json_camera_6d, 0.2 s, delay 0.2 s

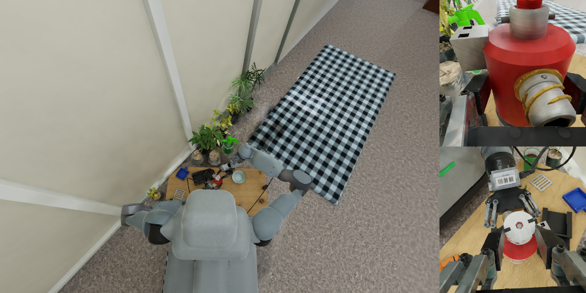R -8 218 1261, -60 64 48, -56 -76 32, 36. L -5 255 1354, 68 -50 54, 71 65 -28, 68. Camera 1557, 2 -42 -91
{"right": {"position": [-0.008, 0.218, 1.261], "rotation": [-0.572, 0.074, -0.817, -0.561, -0.762, 0.323], "gripper": 0.036}, "left": {"position": [-0.005, 0.255, 1.354], "rotation": [0.210, -0.572, -0.793, 0.705, 0.650, -0.283], "gripper": 0.068}}

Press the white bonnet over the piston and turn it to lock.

{"right": {"position": [-0.009, 0.225, 1.276], "rotation": [-0.572, 0.076, -0.816, -0.562, -0.761, 0.324], "gripper": 0.000}, "left": {"position": [-0.005, 0.255, 1.354], "rotation": [0.207, -0.572, -0.794, 0.705, 0.649, -0.284], "gripper": 0.027}}
